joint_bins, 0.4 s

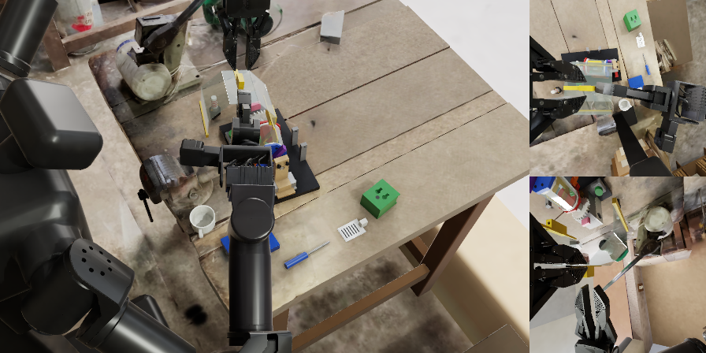R joints -45 -44 50 -123 23 1 27, 464 83 297, 45 88 -16, 18 9 98, 4. L joints -125 33 -106 -78 40 28 -96, 483 126 349, -22 -24 -95, -94 31 14, 25. Camera 103 -640 1211, 27 47 -84, 87 -49 0

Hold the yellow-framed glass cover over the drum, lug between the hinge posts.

128 128 128 128 128 128 128 0 133 130 127 119 130 130 137 62
